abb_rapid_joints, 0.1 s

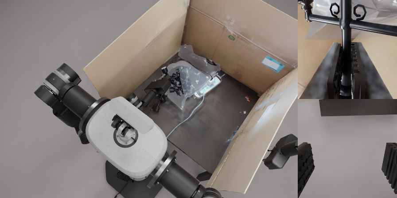R joints 24 24 2 -107 108 110 -43, 342 -503 427, -1 1 -100, 100 -4 -1, 56. L joints 89 103 114 106 47 -45 -80, 469 130 171, 96 7 -28, -26 67 -70, 7. Camera -102 -191 1559, 27 21 -94, 62 -78 0
T_ROB_R: MoveAbsJ [24.5,24.1,2.3,-106.8,108.3,110.0,-43.5], vmax, fine, tool0;
T_ROB_R: g_MoveTo 55.5;
T_ROB_L: MoveAbsJ [89.1,103.4,114.0,106.0,46.5,-45.0,-79.6], vmax, fine, tool0;
T_ROB_L: g_MoveTo 7.1;

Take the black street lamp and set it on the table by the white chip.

T_ROB_R: g_MoveTo 55.9;
T_ROB_L: MoveAbsJ [90.1,98.7,117.8,106.7,54.9,-40.2,-68.2], vmax, fine, tool0;
T_ROB_L: g_MoveTo 0.0;
